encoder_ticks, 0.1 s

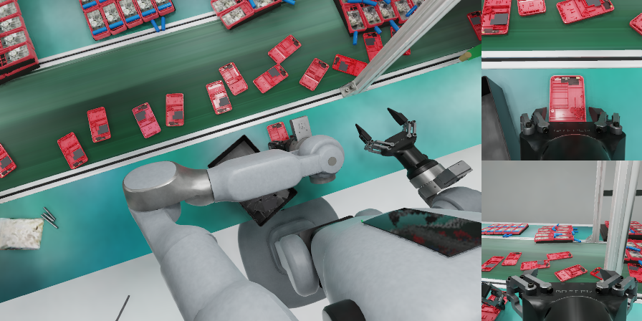R joints -131 75 35 133 11 6 -4, 303 -217 181, 95 16 -26, 16 -99 -2, 102. L joints 18 -63 66 -111 -114 -5 -83, 352 1 11, 42 0 -91, 0 -100 0, 72. Camera 179 201 805, 18 -6 -98, -30 -95 0
559,2902,2450,3564,2171,2114,2007,102,2258,1330,2802,787,756,1991,1101,72

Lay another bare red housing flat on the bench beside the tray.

559,2902,2450,3564,2171,2114,2007,102,2255,1330,2802,787,754,1992,1100,73
